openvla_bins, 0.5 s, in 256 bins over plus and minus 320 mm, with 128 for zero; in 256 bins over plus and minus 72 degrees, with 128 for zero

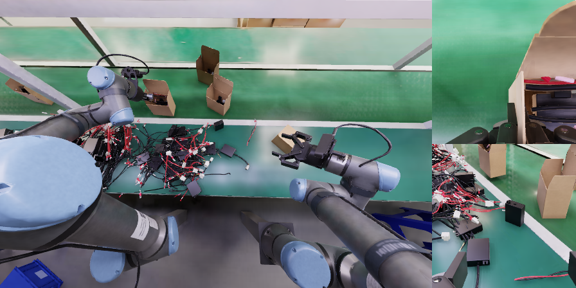R 249 -2 569, -75 -32 57, 55 -79 28, 87. L -370 -245 766, 5 -8 100, 100 7 -4, 3. Camera 748, -1 -34 -94

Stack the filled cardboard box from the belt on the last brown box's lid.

128 128 128 128 128 128 254 153 132 107 128 128 128 0
